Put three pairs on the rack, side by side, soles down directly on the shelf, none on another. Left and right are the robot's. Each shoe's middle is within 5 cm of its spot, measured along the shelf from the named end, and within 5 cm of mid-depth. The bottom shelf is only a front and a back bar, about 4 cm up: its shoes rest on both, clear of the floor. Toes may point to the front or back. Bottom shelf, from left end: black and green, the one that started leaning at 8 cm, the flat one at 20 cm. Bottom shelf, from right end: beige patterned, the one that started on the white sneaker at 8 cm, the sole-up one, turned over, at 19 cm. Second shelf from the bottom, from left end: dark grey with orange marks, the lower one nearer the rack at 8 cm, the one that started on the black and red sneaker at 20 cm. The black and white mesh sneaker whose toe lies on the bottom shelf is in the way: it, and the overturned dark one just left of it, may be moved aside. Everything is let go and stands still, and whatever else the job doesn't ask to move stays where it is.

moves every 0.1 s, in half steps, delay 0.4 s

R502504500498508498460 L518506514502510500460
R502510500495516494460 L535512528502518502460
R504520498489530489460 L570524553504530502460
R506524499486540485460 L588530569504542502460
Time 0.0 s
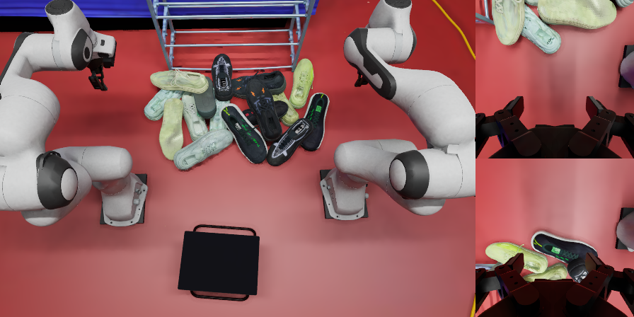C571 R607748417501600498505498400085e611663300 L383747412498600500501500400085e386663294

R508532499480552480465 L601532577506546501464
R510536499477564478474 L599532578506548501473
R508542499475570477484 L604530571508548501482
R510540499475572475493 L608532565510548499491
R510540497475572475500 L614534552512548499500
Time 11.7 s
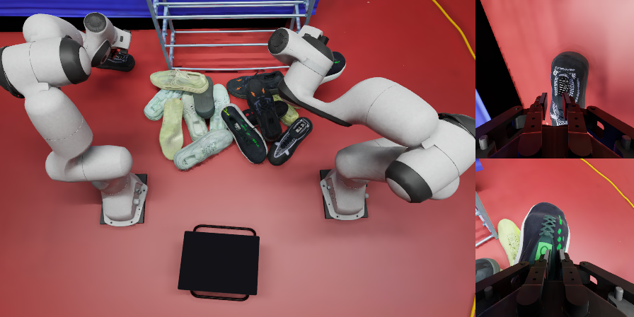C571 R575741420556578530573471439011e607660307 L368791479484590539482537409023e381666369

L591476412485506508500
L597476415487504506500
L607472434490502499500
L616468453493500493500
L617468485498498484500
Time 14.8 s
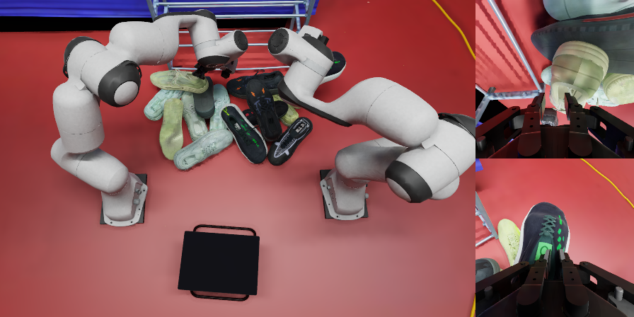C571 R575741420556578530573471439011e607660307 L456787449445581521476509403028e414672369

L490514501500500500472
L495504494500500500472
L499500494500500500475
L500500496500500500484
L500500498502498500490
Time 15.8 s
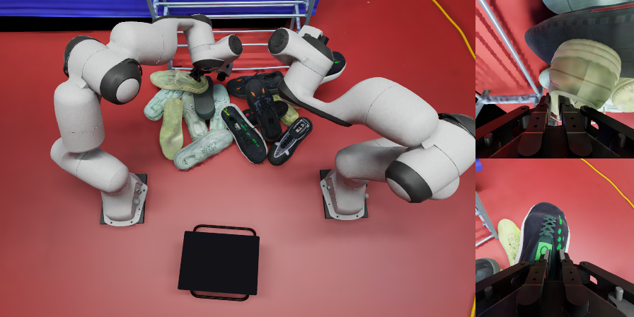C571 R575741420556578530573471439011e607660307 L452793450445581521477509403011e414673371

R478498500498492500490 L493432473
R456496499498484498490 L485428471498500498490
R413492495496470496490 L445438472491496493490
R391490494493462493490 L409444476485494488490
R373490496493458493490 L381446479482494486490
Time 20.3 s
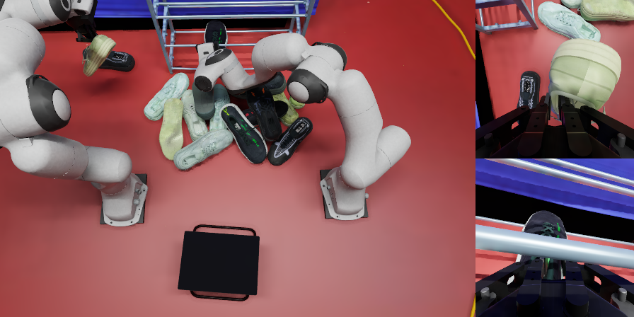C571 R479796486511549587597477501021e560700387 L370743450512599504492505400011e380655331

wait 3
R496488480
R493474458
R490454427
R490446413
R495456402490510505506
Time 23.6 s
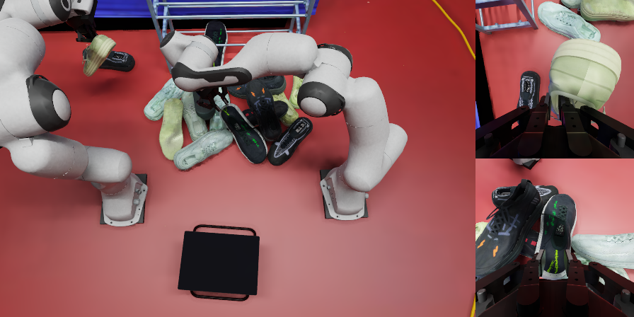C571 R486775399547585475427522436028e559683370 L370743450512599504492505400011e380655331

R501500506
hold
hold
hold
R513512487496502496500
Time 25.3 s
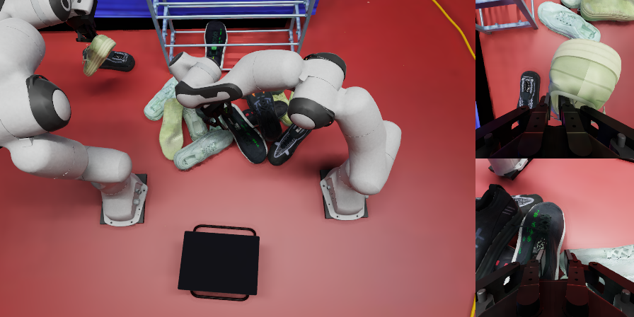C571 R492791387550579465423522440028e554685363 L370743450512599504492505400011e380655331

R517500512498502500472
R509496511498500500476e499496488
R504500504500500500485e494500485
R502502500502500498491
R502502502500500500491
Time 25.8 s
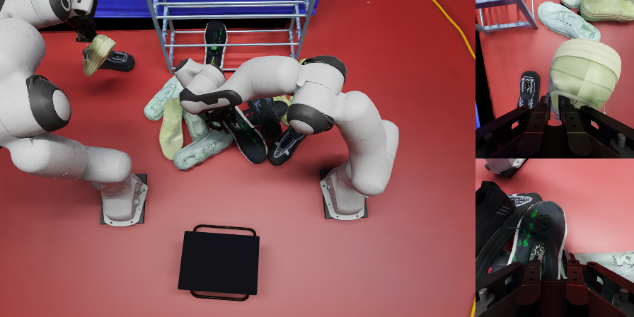C571 R496796386550579464423522440019e553684359 L370743450512599504492505400011e380655331

R502502504500500500491
R504502504
R504502502
R504502502
R504502502
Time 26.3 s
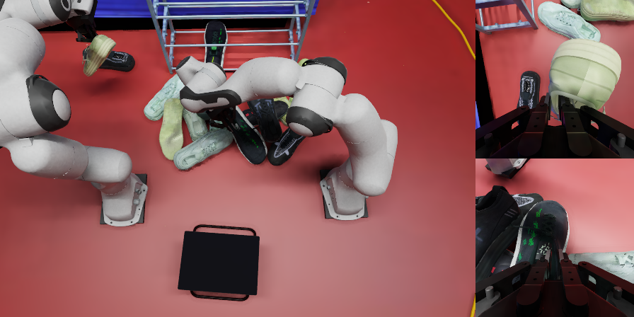C571 R496796386550579463423521440009e553683358 L370743450512599504492505400011e380655331

R504500502
R504500502
R504500502
R504500502
R504500502
R504502502
R500480500
R496456496
R489428493
R481414488
R474416479500494504492e508480467
R469420471501488508492e508480461
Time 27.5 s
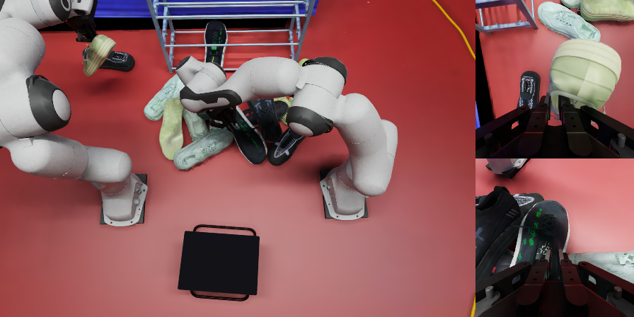C571 R497796386550579464423521440009e553683358 L370743450512599504492505400011e380655331

R451406453502474518492
R439392442501462524492
R437386443503458526492
R439392440503458524492
R438400448502450522492
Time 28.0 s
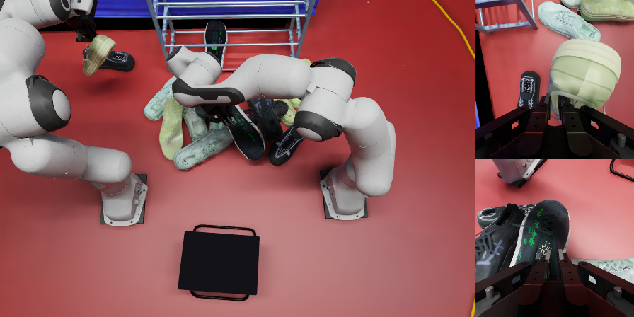C571 R491775383549581469427519435008e557677352 L370743450512599504492505400011e380655331

R439400454502444522492
R447420472500440516492
R458438486497438510492
R471468509498438502492
R472482517500438498492
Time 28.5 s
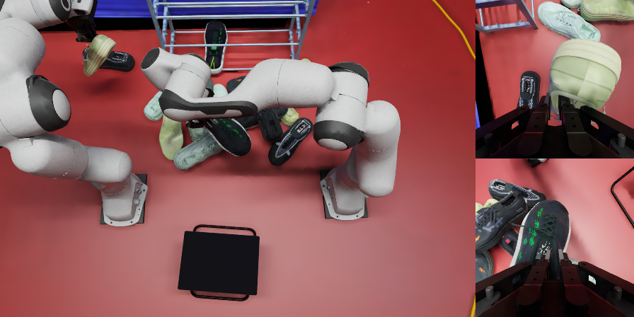C571 R476749369539592490458508409008e563670344 L370743450512599504492505400011e380655331

R478488519500436496492
R478488519500436496492
R480486520500436496492
R480488520500436496492
R478490521498438498492
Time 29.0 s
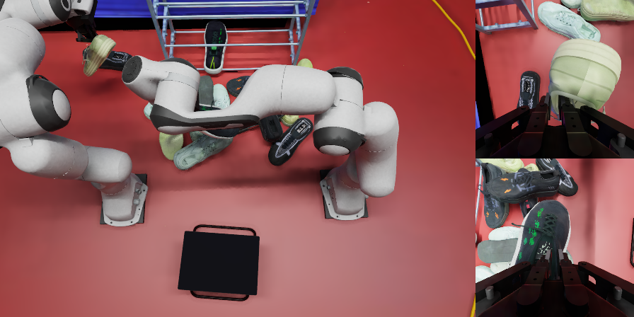C571 R467738370534593510515505401008e562671341 L370743450512599504492505400011e380655331

R480488520498438498492
R481494530500436496492
R482500538501436494492
R482516560501438492492
R482524576503438490492
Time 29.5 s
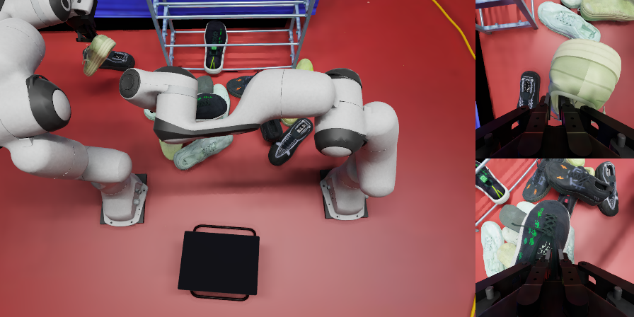C571 R461737376527592528568502427008e562671340 L370743450512599504492505400011e380655331

R483536598504440485492
R482544607506442483492
R479544605506450485492
R480542597507458487492
R486528572505466489492
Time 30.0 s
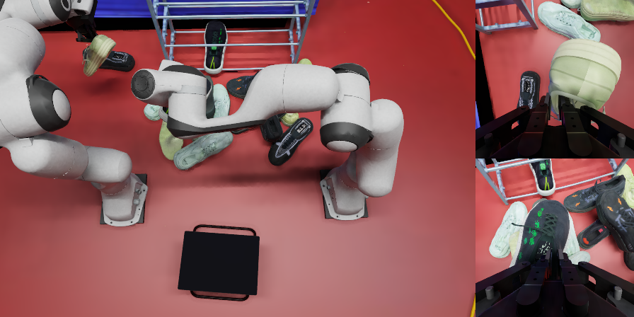C571 R458741392515589542597494478008e565669343 L370743450512599504492505400011e380655331

R486522556505472491492
R490510537504482496492
R491504525502488498492
R491496509500494500492
R492492499
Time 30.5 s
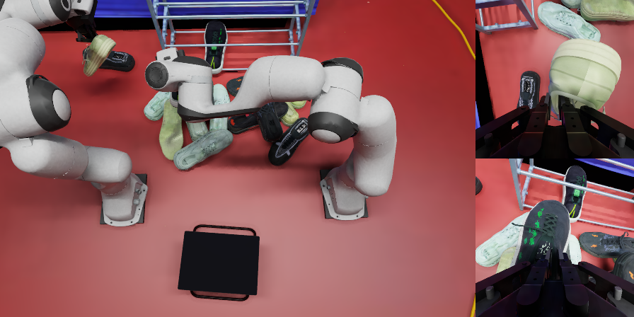C571 R455754417508585552596480517008e561673350 L370743450512599504492505400011e380655331

R494492497
R494492497
R494492497
R494492497
R496494496
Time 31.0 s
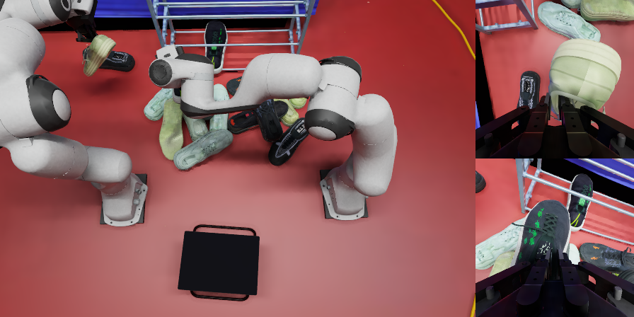C571 R454756422507584554594477525008e560674352 L370743450512599504492505400011e380655331

hold
hold
hold
hold
hold
hold
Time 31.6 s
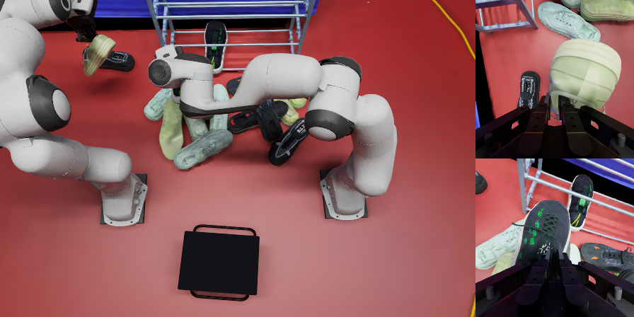C571 R453755422506584554594478524008e560675352 L370743450512599504492505400011e380655331

R498514522
R497528543504500500492
R492550573506498499492
R490560588508498499492
R490562592508498499492
R490558592508498499492
R489554584510500499492
R489550580512500499492
R488548572514500500492
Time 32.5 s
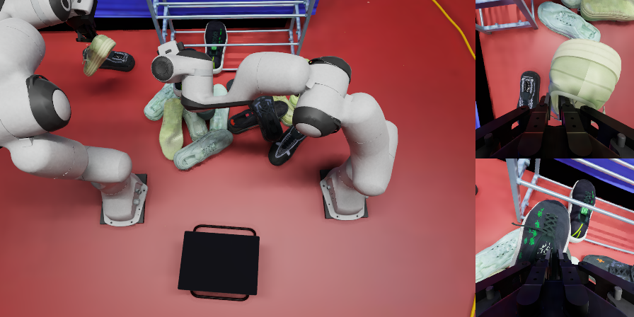C571 R453766437507582557594476524008e554681357 L370743450512599504492505400011e380655331

R489544568514498502492
R494542569518500502492
R494542571520500502492
R493538565522500502492
R492532557522500502492
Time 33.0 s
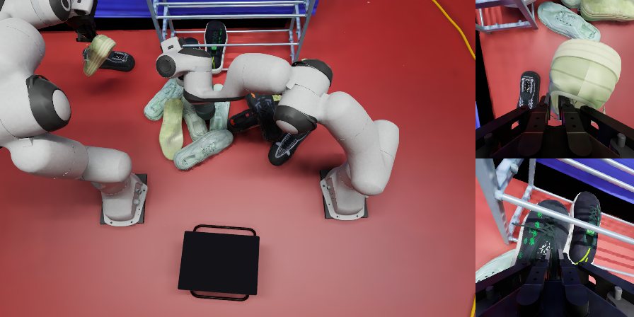C571 R451780458507576564594473522008e546696365 L370743450512599504492505400011e380655331

R496524555526500501492
R496526557526498501492
R499524548522498502492
R500518540516500502492
R497508528508500501492
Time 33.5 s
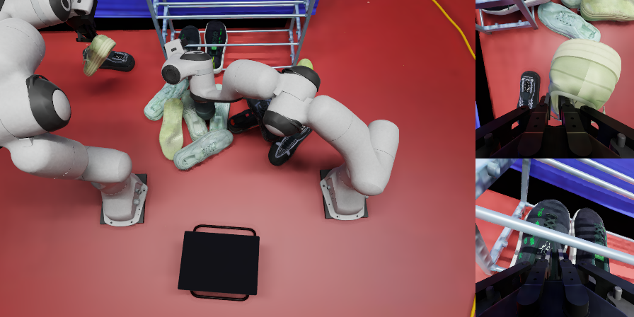C571 R450790474507563577594470516008e541710369 L370743450512599504492505400011e380655331

R497510525
R502510516
R503504510
R505498510502500502515
R505498510502500502515
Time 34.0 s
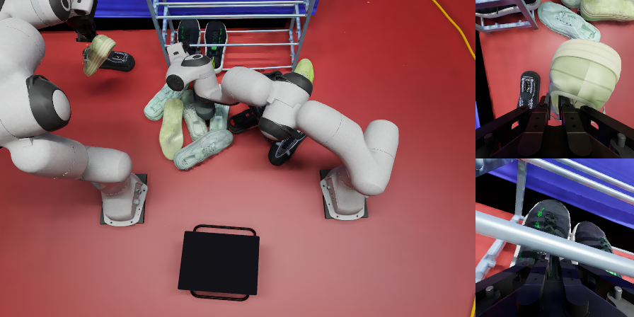C571 R449795484506551586594469512008e539722371 L370743450512599504492505400011e380655331

R505498510502500500515
R502504502498500500506
R500504498
hold
hold
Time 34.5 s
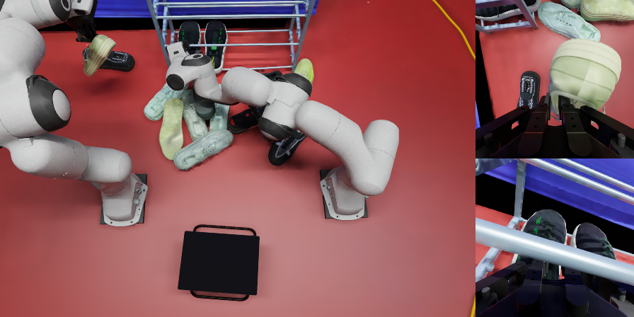C571 R449795486506551586594469512021e539724372 L370743450512599504492505400011e380655331

hold
hold
hold
hold
R500486480
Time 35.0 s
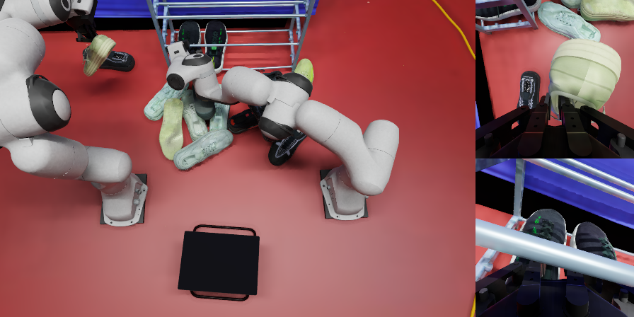C571 R449796486506551586594469512023e539723372 L370743450512599504492505400011e380655331

R497472458
R496454426
R496446412
R513474402496492496505
R529500398491482495505
R566520406485472492500
R589516416483466488500
R608480440484466486500
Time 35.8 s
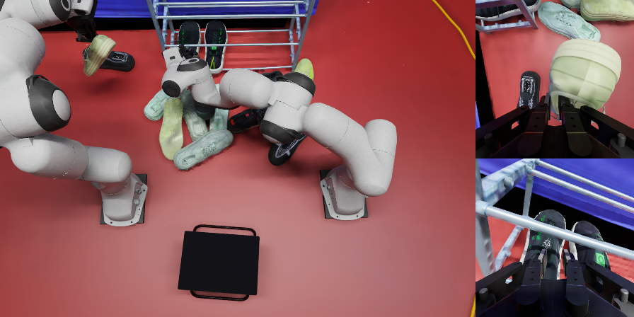C571 R447787470505552585594469514024e539709363 L370743450512599504492505400011e380655331

R614448459488468483500
R613430467490470483500
R612436461490470483500
R614442461490470483500
R613440463490470483500
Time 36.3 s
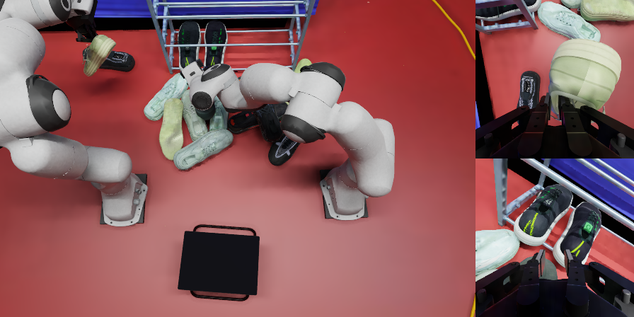C571 R466787449489563577583463542028e553682354 L370743450512599504492505400011e380655331

R613436465488470483500
R613438465488472483500
R613442463488472483500
R613442463490470481500
R614456471488468483500
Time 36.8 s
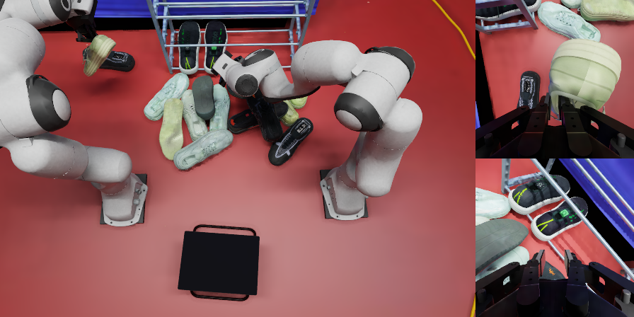C571 R495769440480572566561456566028e585662350 L370743450512599504492505400011e380655331

R573478486489478491500e590506474
R580488491487474491500e592518478
R583516509485464490500
R611532522479456494500
R596564546478460500500
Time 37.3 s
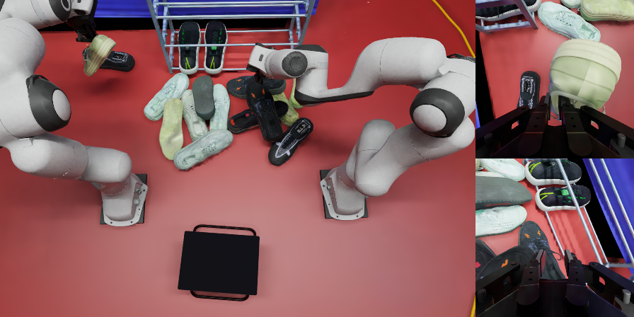C571 R523755432474581553534456583028e623657344 L370743450512599504492505400011e380655331

R560582554480464504500
R528580553485472506500
R520568550487478506500
R514548537490486503500
R511534527492490503500
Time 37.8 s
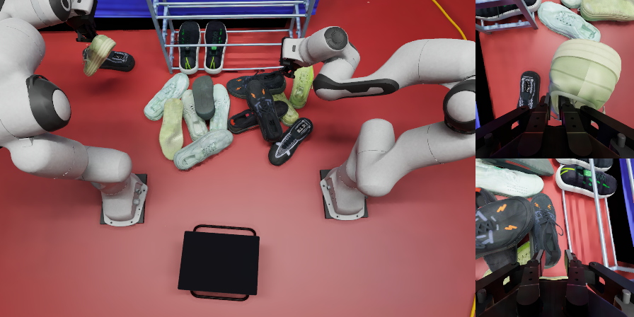C571 R545763438465588532505468595028e644664347 L370743450512599504492505400011e380655331

R503514512
R498506502
hold
hold
hold
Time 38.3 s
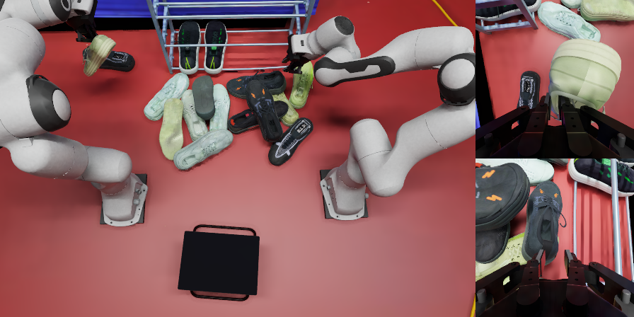C571 R550776447458589518492476597028e648670363 L370743450512599504492505400011e380655331

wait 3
R482514504501498506500
R462528506500496514500
R447540508498496520500
R447540508498494520500
R461534510499496512500
R471528507499498506500
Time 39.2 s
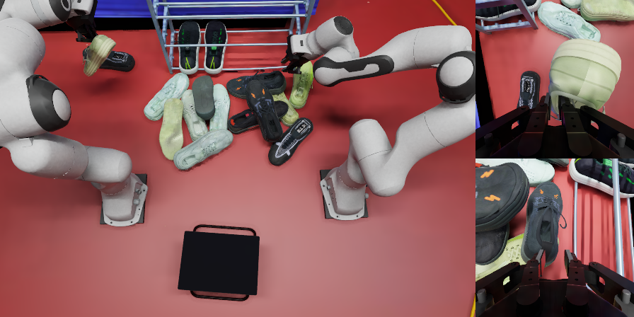C571 R549777448457589518491477597028e647671365 L370743450512599504492505400011e380655331

R479522508
R481524506
R482528504
R483526506
R483524506
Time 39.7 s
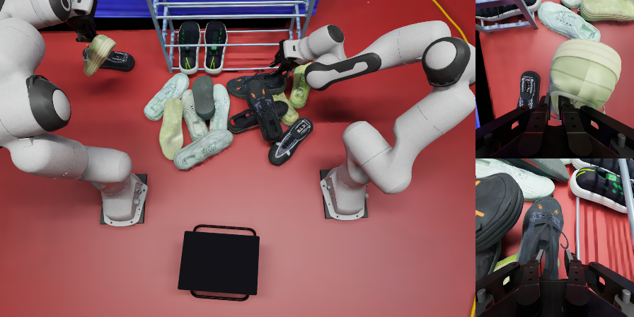C571 R537787449446583514491477597028e645678380 L370743450512599504492505400011e380655331

R482526504
R489520493500500502472
R496514484500498502472
R502510482500498500476
R501508490500500500485
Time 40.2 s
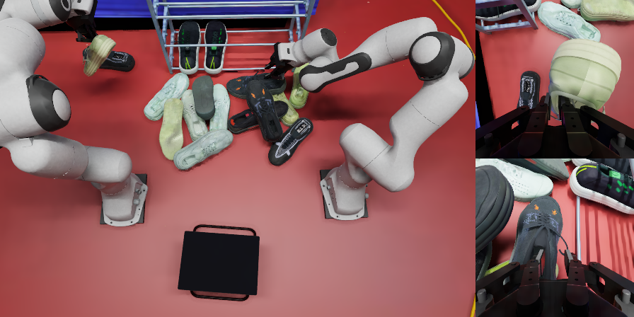C571 R533793451446583515491477597028e639680386 L370743450512599504492505400011e380655331

R500506496500500500494
R500506496498500500494
R500504496498498500494
R500504496
R500504496
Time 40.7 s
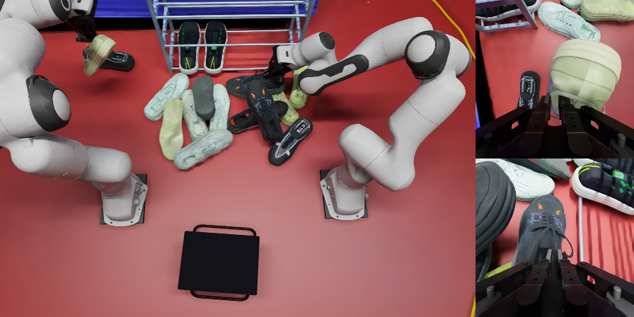C571 R532794450445582516491476597006e637680387 L370743450512599504492505400011e380655331

R499504494
R499504494
R499504494
R499504494
R499504494
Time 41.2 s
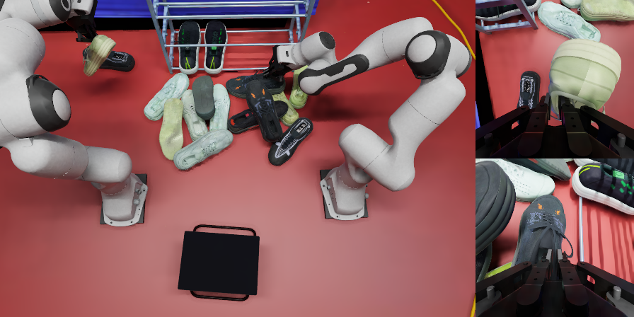C571 R532795450445582515491476597006e638680386 L370743450512599504492505400011e380655331

R499504494
R499504494
R499504494
R504482498
R506460501
R507434507502500500494
R503420512504500502494
R476406505515492506494
R454392503525488509494
R435386493525494509494
R432392483521500504494
R426398466506514499494
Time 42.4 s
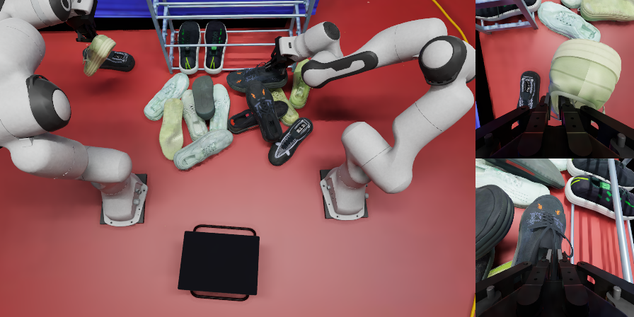C571 R533781452445582517489473596006e643678380 L370743450512599504492505400011e380655331

R422408452493528495494
R423418440485536490494
R421420438481540490494
R423420436479540490494
R425416442481540490494
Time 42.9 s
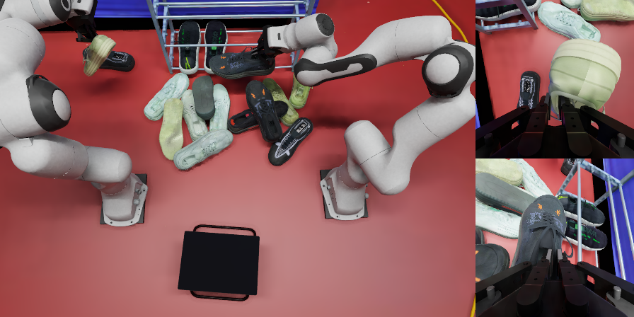C571 R516755447442577528493461592006e636668370 L370743450512599504492505400011e380655331

R419422439483542490494
R413430437485544492494
R405446442491552493494
R399456445495558494494
R403488458508560497494
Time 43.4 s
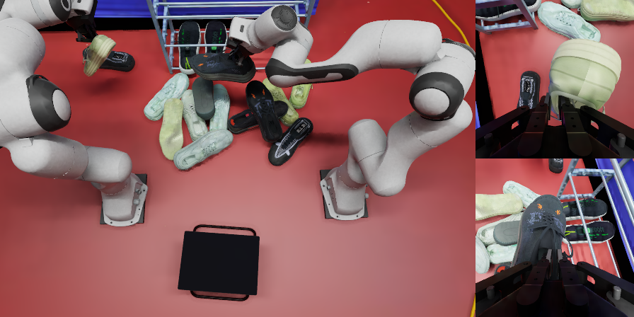C571 R495735429461587531524477594006e618658354 L370743450512599504492505400011e380655331

R410512470518558500494
R426536490528556501494
R431542494532552500494
R437538495530546499494
R443532494526542499494
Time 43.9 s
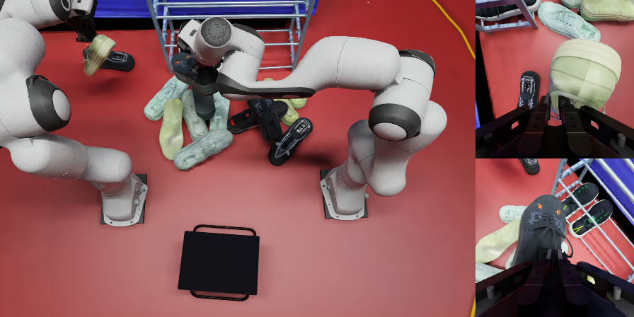C571 R470727414482589542566479572006e591658343 L370743450512599504492505400011e380655331

R458520499520534500494
R464514500516526500494
R476508501510518501494e460534498
R482504504506512501494e472526503
R492498505504506502494
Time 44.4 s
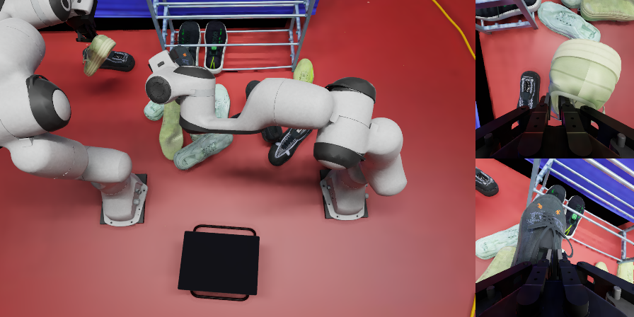C571 R454739411506575565589466530006e563670332 L370743450512599504492505400011e380655331

R498494504
hold
R500494502
R500494502
hold
